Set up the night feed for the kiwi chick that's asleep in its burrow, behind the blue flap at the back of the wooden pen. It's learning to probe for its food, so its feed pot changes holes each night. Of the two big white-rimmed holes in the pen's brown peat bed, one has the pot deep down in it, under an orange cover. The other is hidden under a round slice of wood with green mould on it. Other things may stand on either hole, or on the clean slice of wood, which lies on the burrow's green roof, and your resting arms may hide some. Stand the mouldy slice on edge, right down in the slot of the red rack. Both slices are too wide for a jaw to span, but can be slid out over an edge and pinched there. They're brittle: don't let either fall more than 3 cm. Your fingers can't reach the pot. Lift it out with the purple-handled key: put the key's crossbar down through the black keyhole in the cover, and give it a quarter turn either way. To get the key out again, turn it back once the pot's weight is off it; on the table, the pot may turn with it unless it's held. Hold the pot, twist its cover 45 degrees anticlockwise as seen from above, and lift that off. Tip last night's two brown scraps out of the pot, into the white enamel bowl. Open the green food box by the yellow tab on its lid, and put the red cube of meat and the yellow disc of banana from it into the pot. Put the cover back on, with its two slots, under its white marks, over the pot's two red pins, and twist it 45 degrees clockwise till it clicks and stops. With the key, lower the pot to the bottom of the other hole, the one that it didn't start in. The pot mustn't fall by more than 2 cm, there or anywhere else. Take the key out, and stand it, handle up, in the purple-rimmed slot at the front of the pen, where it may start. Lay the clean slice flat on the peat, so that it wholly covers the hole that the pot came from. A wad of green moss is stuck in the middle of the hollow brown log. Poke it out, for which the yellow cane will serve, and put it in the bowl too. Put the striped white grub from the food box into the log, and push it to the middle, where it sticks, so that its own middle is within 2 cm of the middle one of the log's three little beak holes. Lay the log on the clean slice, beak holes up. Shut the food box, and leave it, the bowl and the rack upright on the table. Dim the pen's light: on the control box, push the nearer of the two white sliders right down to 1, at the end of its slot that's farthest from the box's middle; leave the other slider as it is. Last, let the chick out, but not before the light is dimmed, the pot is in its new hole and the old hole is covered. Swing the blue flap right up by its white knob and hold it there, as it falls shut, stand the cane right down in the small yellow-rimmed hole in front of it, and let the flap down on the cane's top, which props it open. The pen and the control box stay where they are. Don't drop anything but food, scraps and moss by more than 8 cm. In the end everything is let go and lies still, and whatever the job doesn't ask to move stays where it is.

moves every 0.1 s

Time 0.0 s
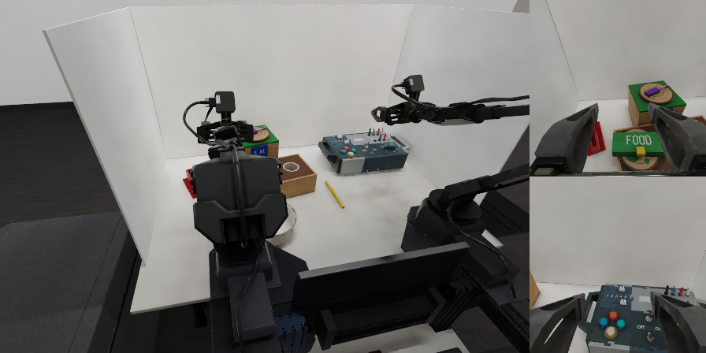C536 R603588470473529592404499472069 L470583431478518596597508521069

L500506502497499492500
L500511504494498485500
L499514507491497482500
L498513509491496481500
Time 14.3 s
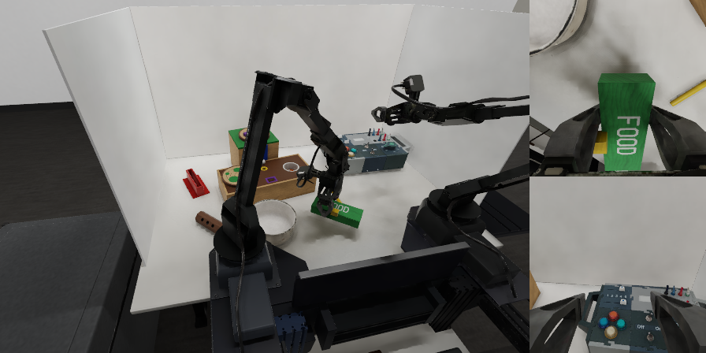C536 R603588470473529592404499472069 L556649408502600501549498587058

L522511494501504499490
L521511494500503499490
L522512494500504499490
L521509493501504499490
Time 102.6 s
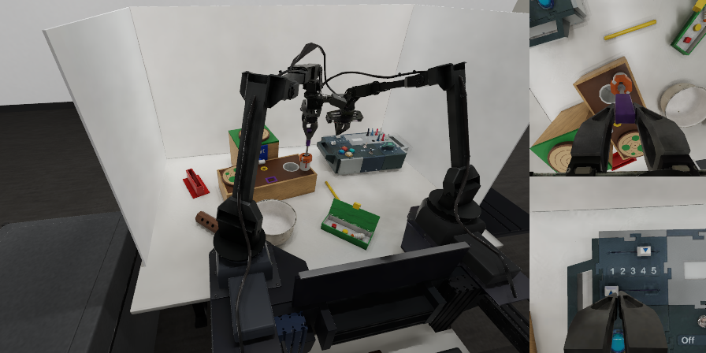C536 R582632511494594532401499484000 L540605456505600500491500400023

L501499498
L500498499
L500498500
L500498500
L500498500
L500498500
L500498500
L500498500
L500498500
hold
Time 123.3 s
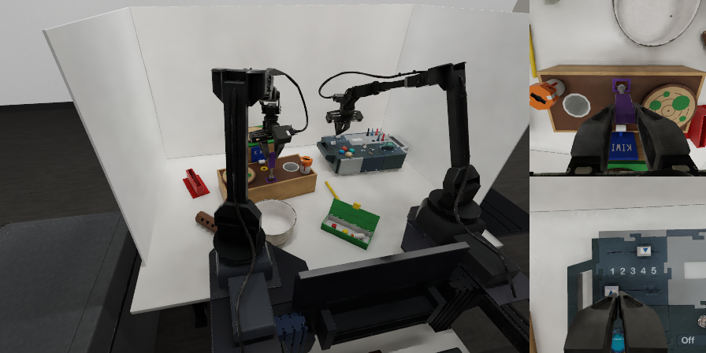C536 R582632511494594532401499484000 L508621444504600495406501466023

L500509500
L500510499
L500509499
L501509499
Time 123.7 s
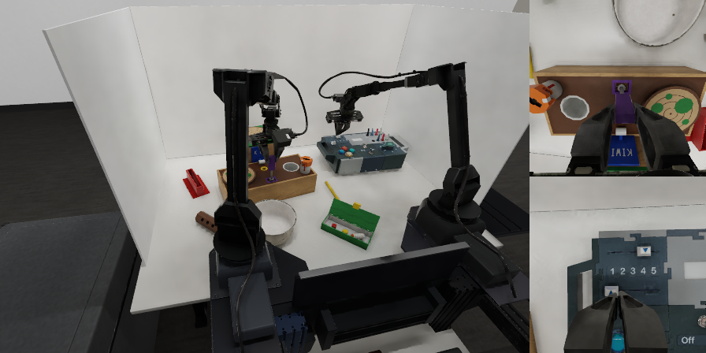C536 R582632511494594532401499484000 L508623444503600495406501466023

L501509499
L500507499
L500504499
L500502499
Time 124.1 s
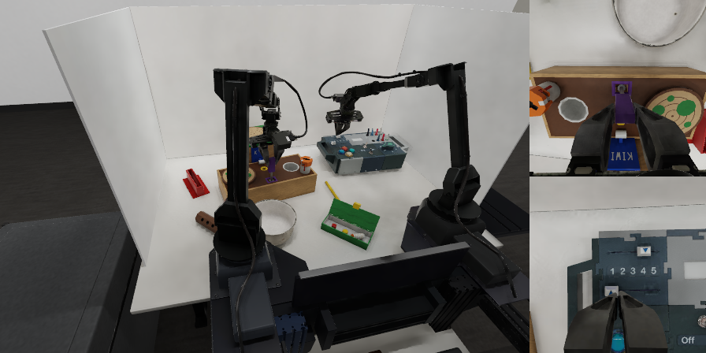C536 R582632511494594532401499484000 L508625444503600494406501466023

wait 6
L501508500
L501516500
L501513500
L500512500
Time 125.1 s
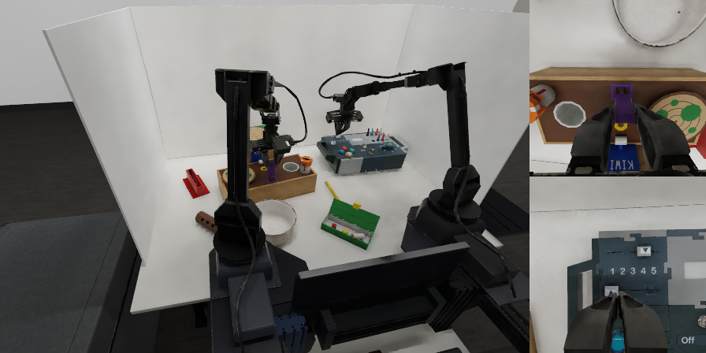C536 R582632511494594532401499484000 L508630444503600494406501466023

L501512500
L501514500
L501509499
L501507499
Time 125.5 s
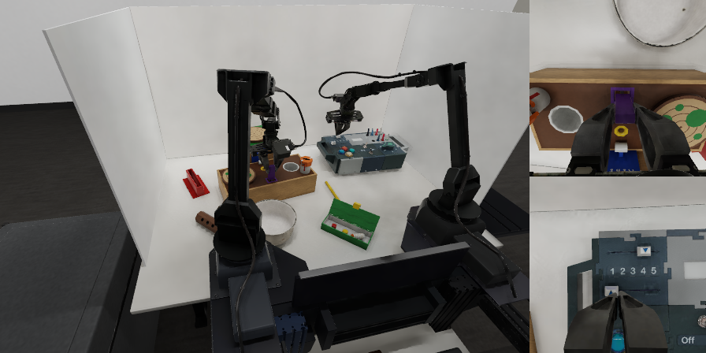C536 R582632511494594532401499484000 L508633444503600494406501465023

L501507500
L501508500
L501508499
L501508499
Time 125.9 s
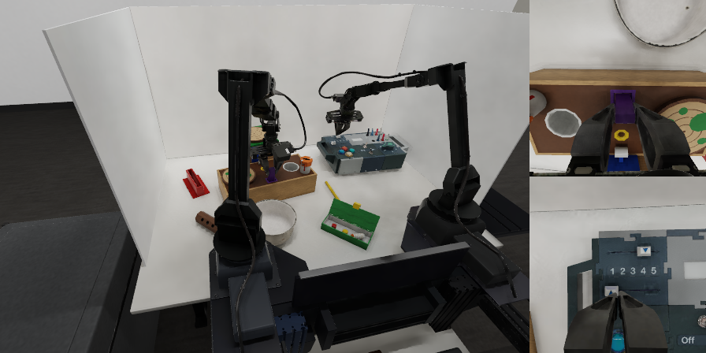C536 R582632511494594532401499484000 L508636444503600494406501465023

L500506500
L501504500499501500524
L501501500499500500524
L501500500500500500519
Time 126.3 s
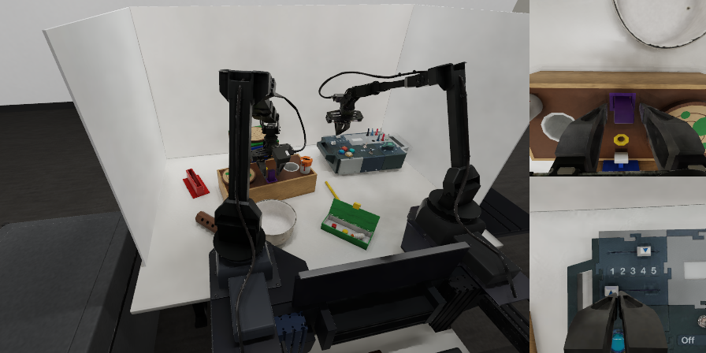C536 R582632511494594532401499484000 L508638443503600493406501465044

hold
hold
L500498501
L500498501
hold
L500498501
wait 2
R491497489498503500540 L501488505502500500500
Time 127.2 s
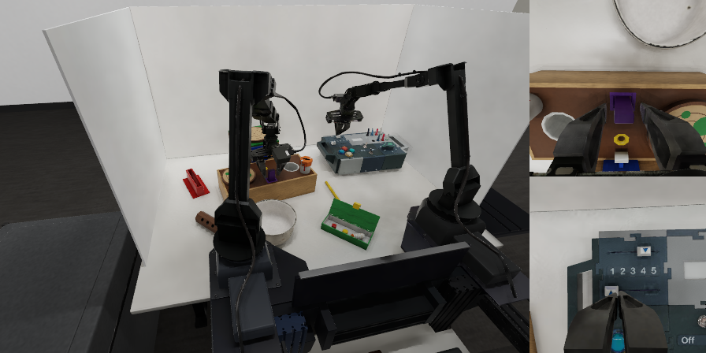C536 R582632511494595532401499485005 L508638443503600493406501465045

R482495476496507500540 L502477510504501499500
R474493467495508500540 L504468515506501499500
R477494474497504500534 L503475513505500499500
R478494474496504500520 L502479508503500500500
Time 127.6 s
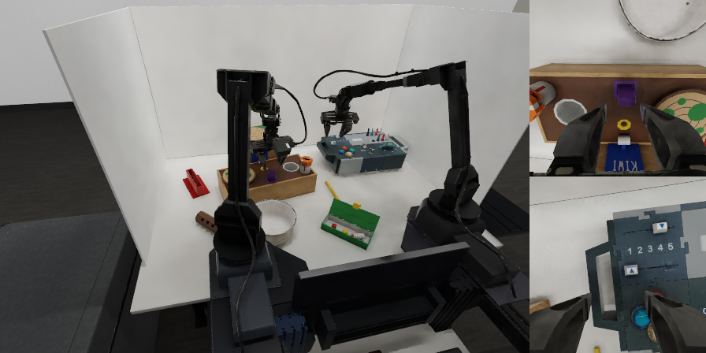C536 R575631503496596527400497494059 L508631446504600497406503466045

R480494471495507500508 L501481505
R477493466494508500500 L501478504
R480495473496504500500 L501483504
R480494473496504500500 L502493498503495498515
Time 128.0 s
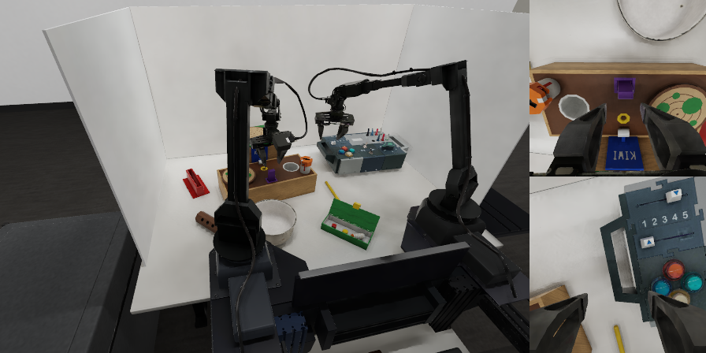C536 R568629494497597522400497503063 L508627446504600497406503466049

R479493471495507500500 L504500493504491497515
R474493465494508500500 L504505487505488497508
R479495474496504500500 L502504491503491498500
R478493475497505501500 L504502494504491497500
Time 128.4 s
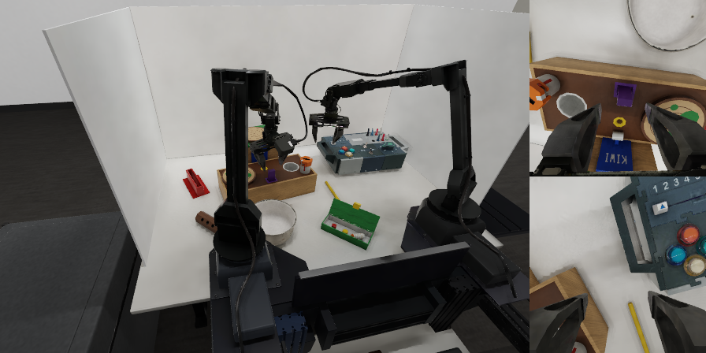C536 R561628484499599516401497512063 L509628443507600502411507455060

R478492474496508501500 L506501495505490496500
R473489468495509501500 L508500495506488495500
R477491476497504501500 L506500496504492497500
R477490477497504501500 L506500497504492497500
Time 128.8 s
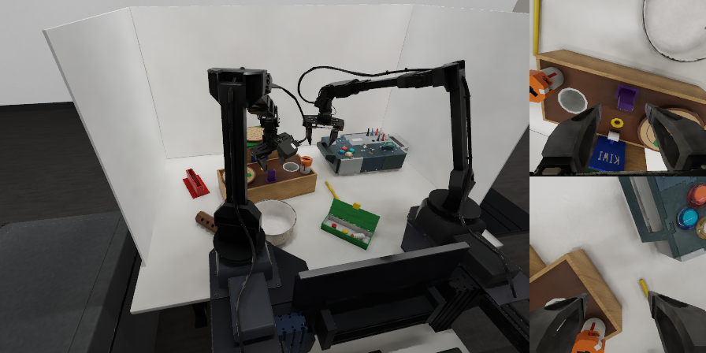C536 R554626475500599511402498522063 L510628442510599508418513445060

R476489475496507501500 L507501496505490496500
R471488469495508502500 L508501496506488495500
R478492476497504501500 L506500497504492496500
R478493475497505501500 L506501496504492496500
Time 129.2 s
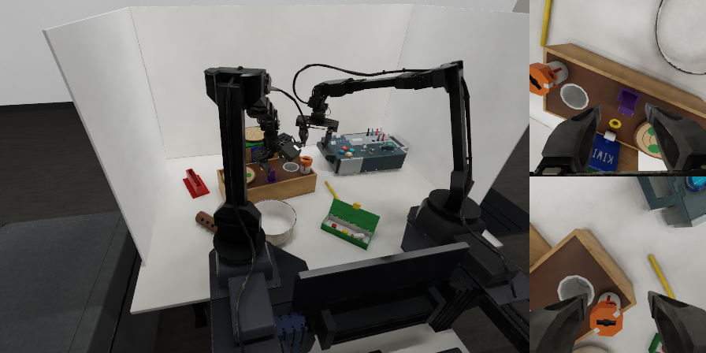C536 R547624467500600506405498531063 L511629441513598515426520436060

R476492474496507501500 L506502496504489495500
R472491468495508501500 L507502496505487495500
R478494475496504501500 L506501497504491496500
R488499487 L508501497505490495500
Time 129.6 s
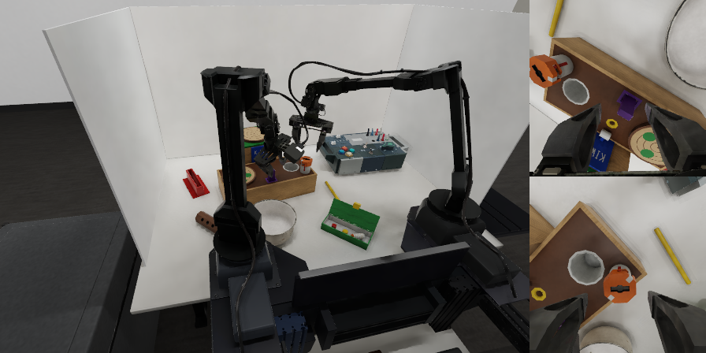C536 R540621458499600501408498538063 L512629439516596522436527428060

R495501497 L509502496506485493500
R498502499 L510502495507482491500
R499503500 L511502496508481490500
R501506498 L510503496507481489500
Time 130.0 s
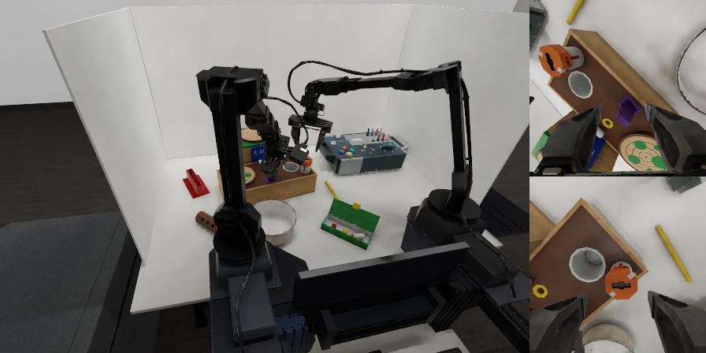C536 R540620458498600501408498538063 L515630438520592534456539419060

R502508496498501498500 L510503496507481489500
R502507497 L510503496507481489500
R502507497 L511502497507482489500
R502507497 L511502498507482488500
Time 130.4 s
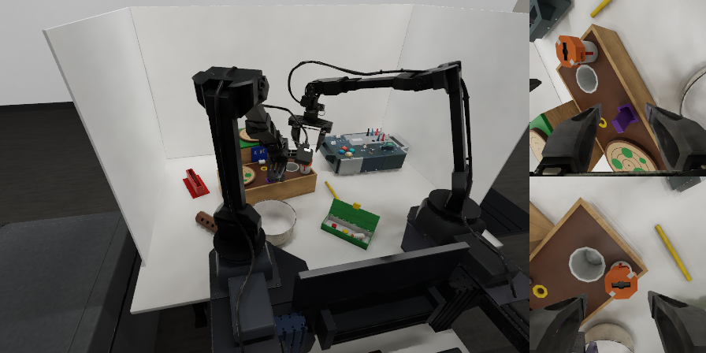C536 R540620458498600501408498539063 L517630437523586546482550415060

R502507497 L510503498506482487500
R502507497 L510504499506482487500
R502507497 L509505499505482487500
R502507498 L510505500505482487500
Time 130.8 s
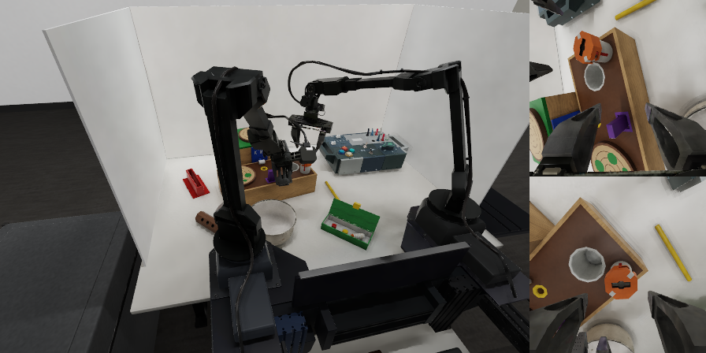C536 R540620458498600501408498539063 L521631437524578557509557418060

R502507498 L510506499505482486500
R501506498 L510506500505483485500
R502505499 L511505501506485486500
R501502499 L511504502506486487500
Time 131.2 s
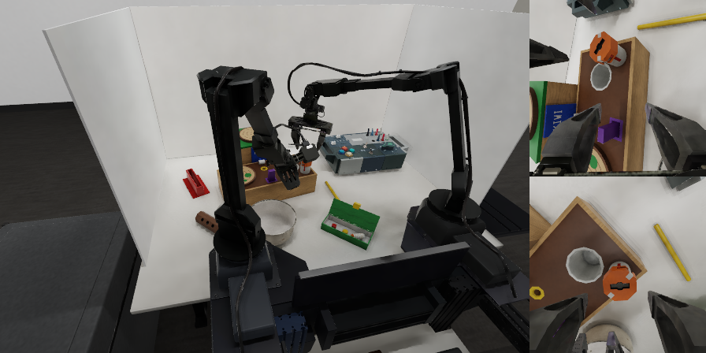C536 R540622458499600500408500539063 L524632437524569568537558427060

R501502499 L511504502505485486500
R501502499 L511504503505485485500
R501502499 L511505503506485485500
L511504504507485484500
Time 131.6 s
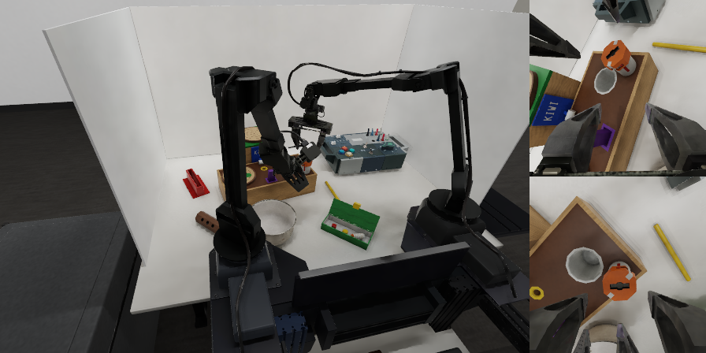C536 R540622457500600500408500539063 L527632439523560577561553441060

L511504505507486484500
L511505505507487484500
L511504505508487485500
L512503506508488484500
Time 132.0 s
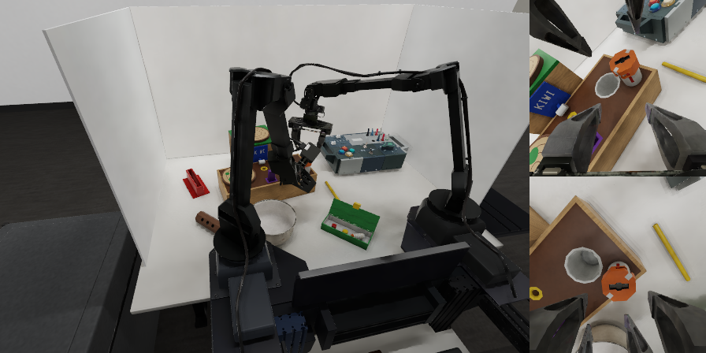C536 R540622457500600499408500539063 L531633441520549585579543457060

L513502507509489483500
L514500510510490484500
L513498509510492486500
L513497508509494488500
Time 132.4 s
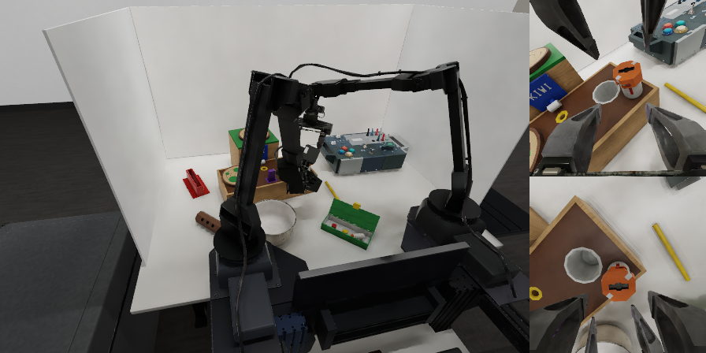C536 R540622457500600499408500539063 L534634443516537592591530472060

L509498505506497493500
L508499505505497494500
L509498505506497492500
L511498505507497490500
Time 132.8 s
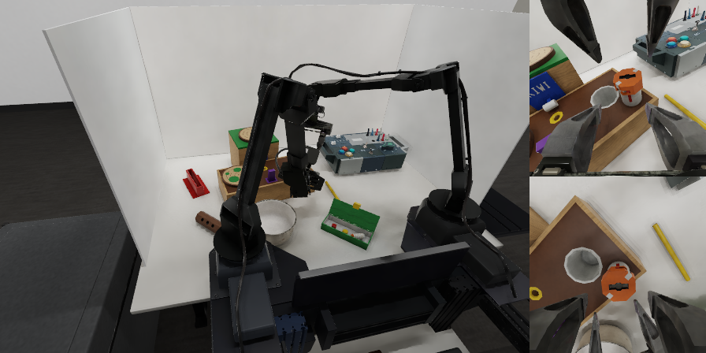C536 R540622457500600499408500539063 L536633445515529594595523478060

L511498505507497490500
L508499503505498494500
L506499501503500497500
L504499500
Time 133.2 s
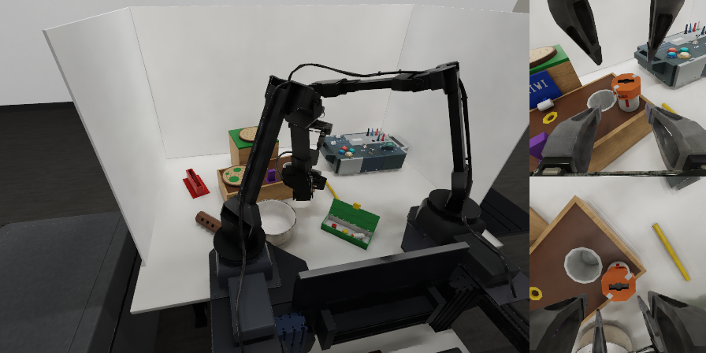C536 R540622457500600499408500539063 L537633446514524596597518482060

L504499500
L504499500
L504499500
L504499500
L504499500
L504499500
L504499500
L504499500
L504499500
L503499500
L503499500
L503500499
L503500499
L502500500
L503499500
L503500499
L503499500
L502500500
L502500500
L505499502503499497500
L507498503506498493500
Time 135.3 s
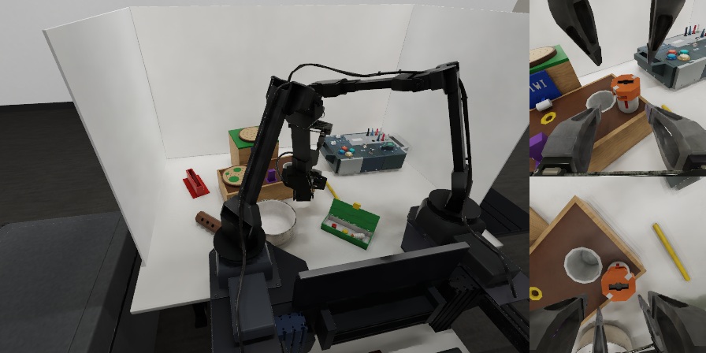C536 R540622457500600499408500539063 L538633447514522597597516483060

L509499503507497491500
L509498504507497491500
L508498504507497491500
L508498504508498490500
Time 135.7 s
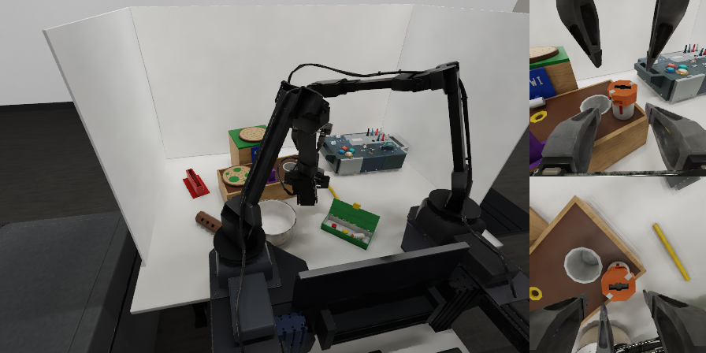C536 R540622457500600499408500539063 L540633448512513598599505487060

L508499504508498491500
L508499504508498491500
L506499502505499494500
L503499500503500497500
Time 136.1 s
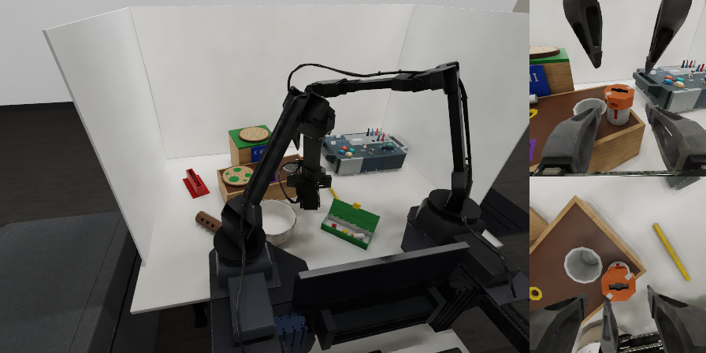C536 R540622457500600499408500539063 L542633449510505599599497490060

L502499499
L502499499
L500500498500500501500
L498502496
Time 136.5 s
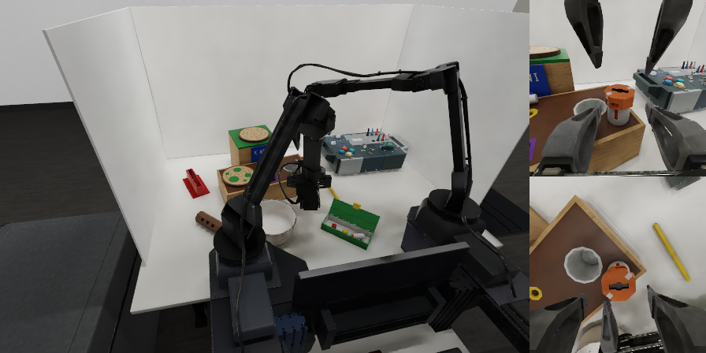C536 R540622457500600499408500539063 L542633449510504599599497490060

L497503494499500502500
L496504494
L497503494
L498502496
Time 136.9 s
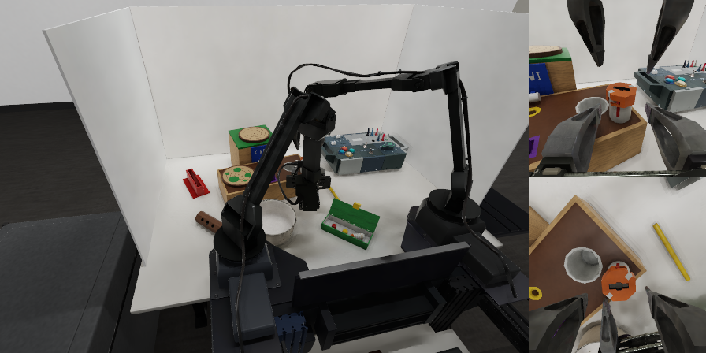C536 R540622457500600499408500539063 L541633449509505599600498491060

L499502496
L499502497
L499502497
L500501497
L499501497
L499501497
L500501497
L500501497
L499502496
L499501497
L500501497
L500509503
L499515508
L500515511
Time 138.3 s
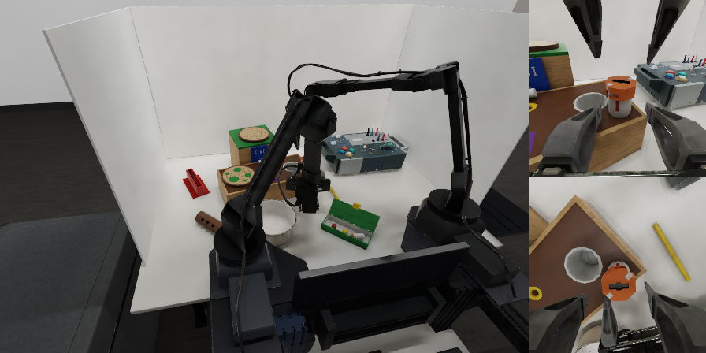C536 R540622457500600499408500539063 L541637450510506599599499490060

L499509513
L499504513
L500501513
L500500509
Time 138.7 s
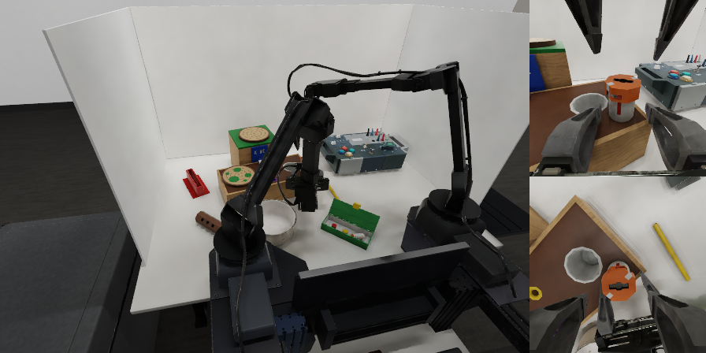C536 R540622457500600499408500539063 L542639453510506599599498490060

L499501508
L499501510
L498500512
L497501515
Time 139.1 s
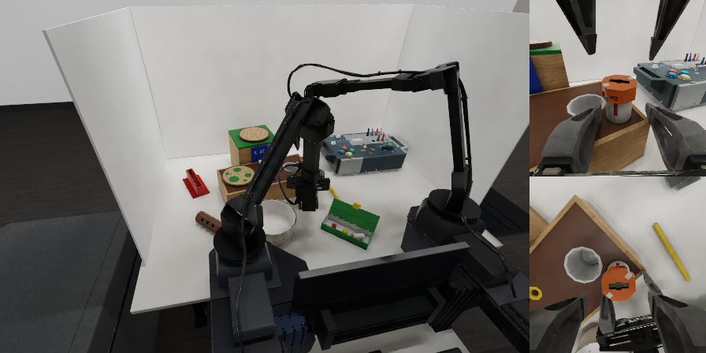C536 R540622457500600499408500539063 L543639454511505599599500488060

L496501516
L500500500500500500500
L500500500
L500501496
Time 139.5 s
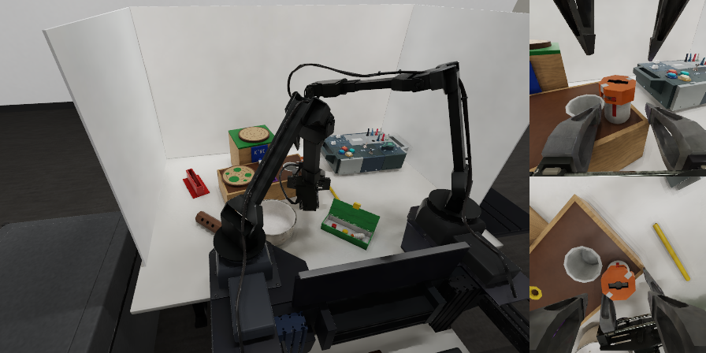C536 R540622457500600499408500539063 L543639454511505599599500489060

L500501495
L500501497
L500500500
L500500501
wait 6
